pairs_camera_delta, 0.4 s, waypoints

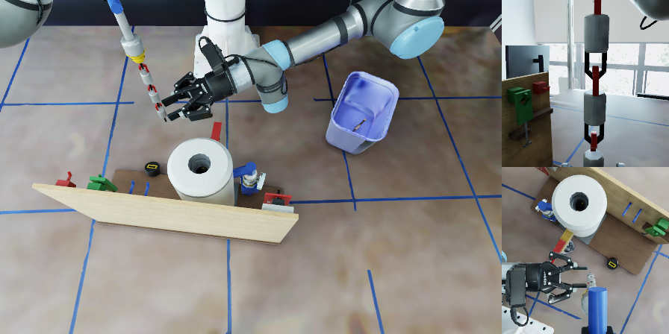R -213 -267 406, -2 43 90, -90 39 -21, 17. L -204 -146 687, -90 44 -1, -41 -83 38, 44. Camera 817, 4 -42 -91

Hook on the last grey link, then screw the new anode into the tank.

R: position x=+1 y=-10 z=-21 rotation rx=+0.1 ry=+1.2 rz=+2.6 grip=-16 | L: position x=+70 y=+20 z=-4 rotation rx=+22.5 ry=-7.6 rz=-10.1 grip=-15
